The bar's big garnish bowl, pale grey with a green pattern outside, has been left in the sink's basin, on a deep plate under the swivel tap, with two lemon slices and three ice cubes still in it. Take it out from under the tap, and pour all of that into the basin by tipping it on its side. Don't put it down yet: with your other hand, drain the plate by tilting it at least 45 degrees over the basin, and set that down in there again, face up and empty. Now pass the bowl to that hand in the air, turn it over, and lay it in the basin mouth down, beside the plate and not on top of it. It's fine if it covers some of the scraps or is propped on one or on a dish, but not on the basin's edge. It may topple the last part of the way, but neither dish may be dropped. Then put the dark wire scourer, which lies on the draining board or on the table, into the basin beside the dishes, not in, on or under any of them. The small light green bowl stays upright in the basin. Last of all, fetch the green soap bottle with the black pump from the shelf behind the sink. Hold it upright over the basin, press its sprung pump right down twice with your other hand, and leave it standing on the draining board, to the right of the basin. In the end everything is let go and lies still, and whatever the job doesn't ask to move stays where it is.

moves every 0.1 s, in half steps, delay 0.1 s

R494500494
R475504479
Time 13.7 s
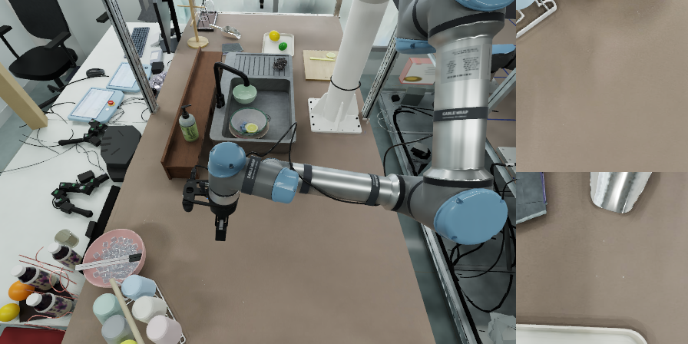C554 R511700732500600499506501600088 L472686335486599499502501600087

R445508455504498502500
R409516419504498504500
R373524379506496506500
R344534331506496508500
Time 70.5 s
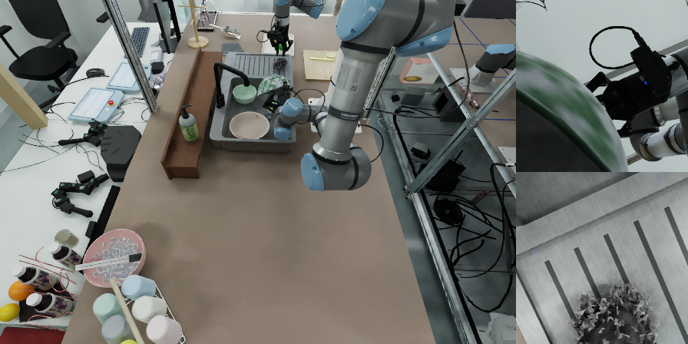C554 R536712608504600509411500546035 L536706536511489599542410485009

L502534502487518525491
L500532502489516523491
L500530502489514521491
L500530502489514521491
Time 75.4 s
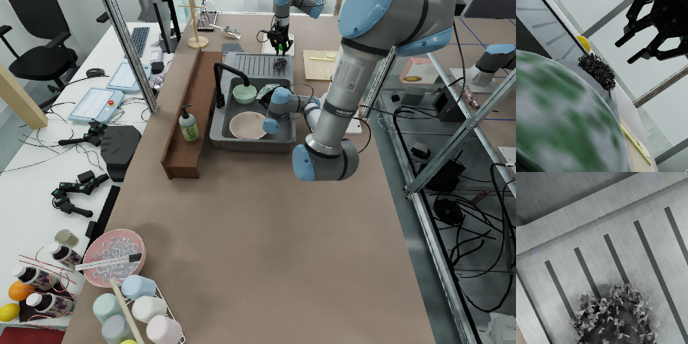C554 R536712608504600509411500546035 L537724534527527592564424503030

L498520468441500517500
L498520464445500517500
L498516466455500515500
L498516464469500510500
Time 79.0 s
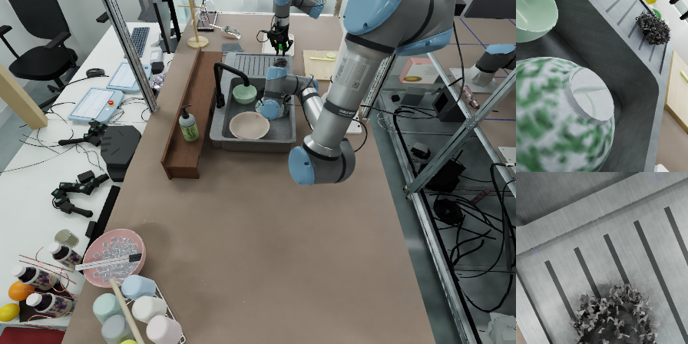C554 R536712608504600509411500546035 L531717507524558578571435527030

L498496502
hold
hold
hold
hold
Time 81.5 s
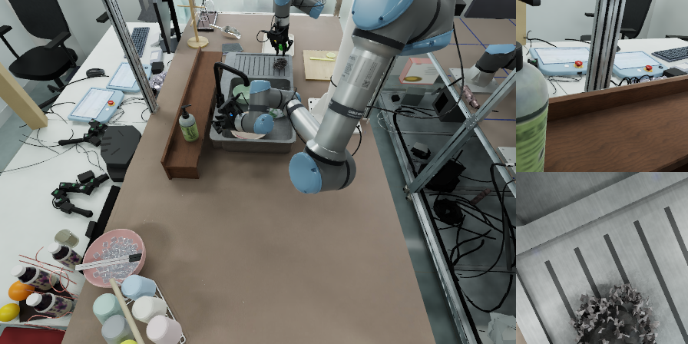C554 R536712608504600509411500546035 L447707469426542552554491584030

L418456393492468529500
L446470425493478520500
L467482452495486512500
L484492473496492506500
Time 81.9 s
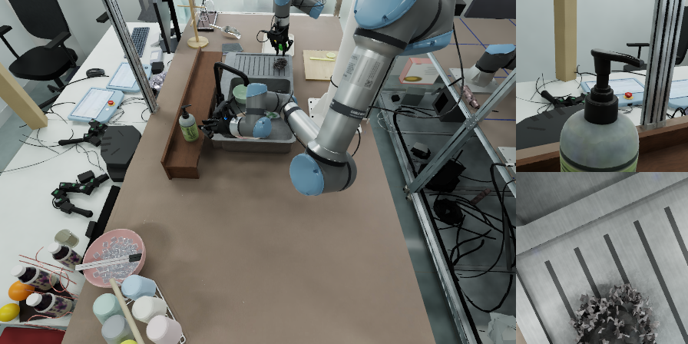C554 R536712608504600509411500546035 L438701457416535541543499590030

L491498484
L497502490
L498504492
L500504494
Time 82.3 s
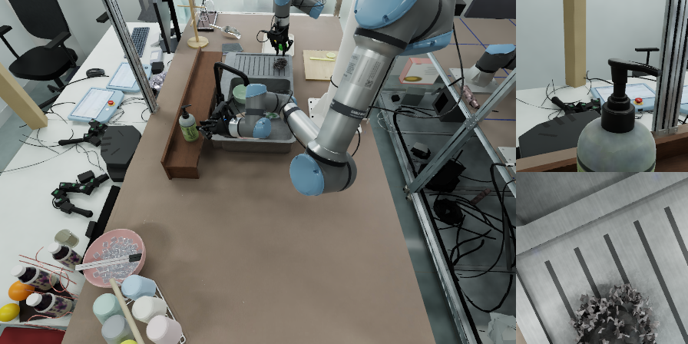C554 R536712608504600509411500546035 L437701456414534539542500591030

L500502496
hold
hold
hold
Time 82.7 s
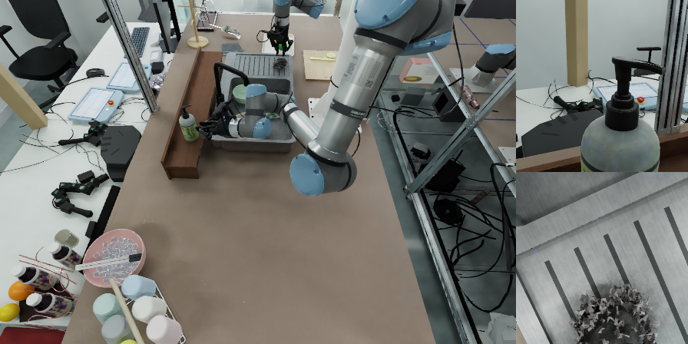C554 R536712608504600509411500546035 L437701455414534539541500591030

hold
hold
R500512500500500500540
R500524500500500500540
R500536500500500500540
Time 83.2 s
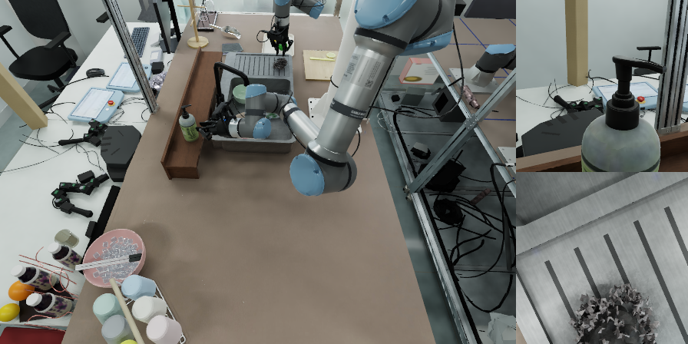C554 R536712608504600509411500546035 L437701455414534539541500591030

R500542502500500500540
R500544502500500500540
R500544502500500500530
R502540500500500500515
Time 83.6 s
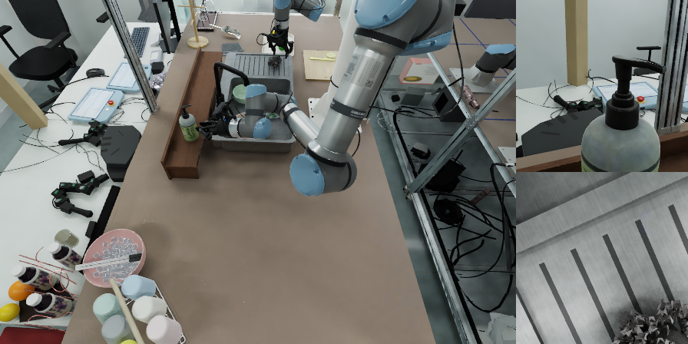C554 R536716608504600509411500546074 L437701455414534539541500591030

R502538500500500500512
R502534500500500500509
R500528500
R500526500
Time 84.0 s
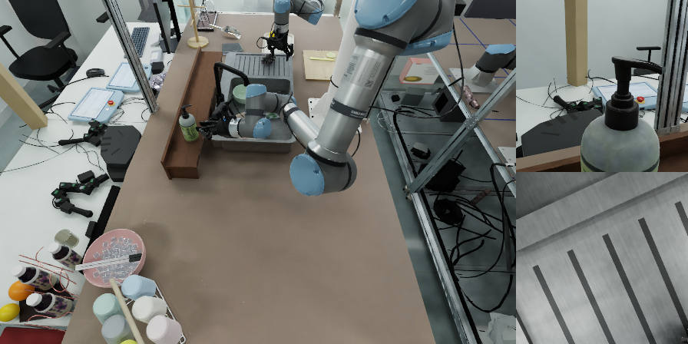C554 R536721608504600509411500546088 L437701455414534539542500591030

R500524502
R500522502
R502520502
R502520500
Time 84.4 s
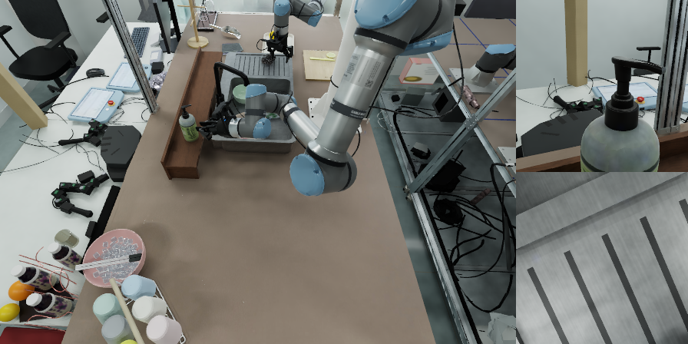C554 R536724608504600508411500546087 L437701455414534539542500591030

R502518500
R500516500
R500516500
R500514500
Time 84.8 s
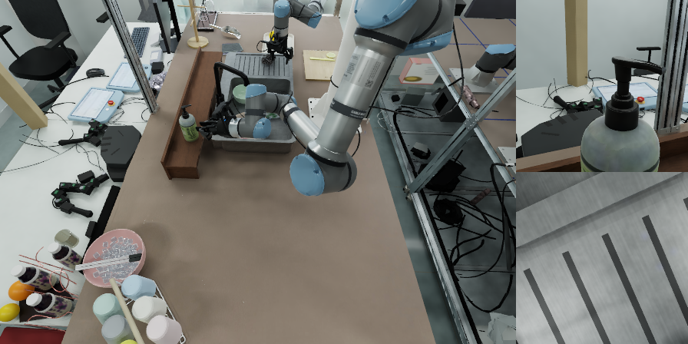C554 R536725608504600509411500546087 L437701455414534539542500591030

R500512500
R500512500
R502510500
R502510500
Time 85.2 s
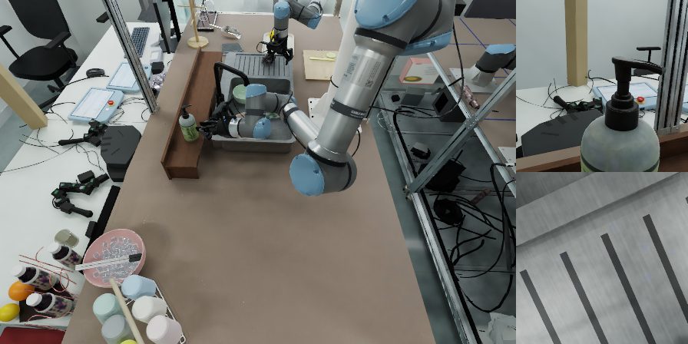C554 R536727608504600509411500546087 L437701455414534539542500591030

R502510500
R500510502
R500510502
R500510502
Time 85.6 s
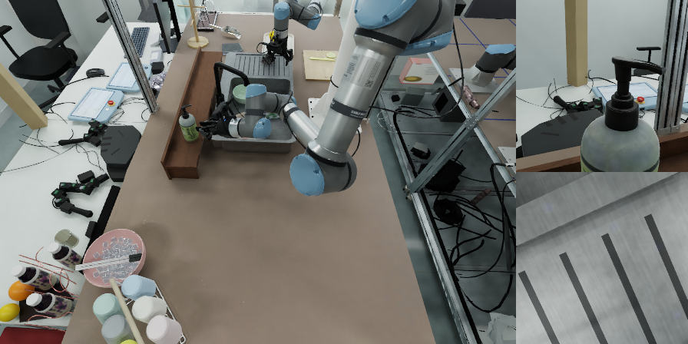C554 R536728608504600508411500546087 L437701455414534539542500591030

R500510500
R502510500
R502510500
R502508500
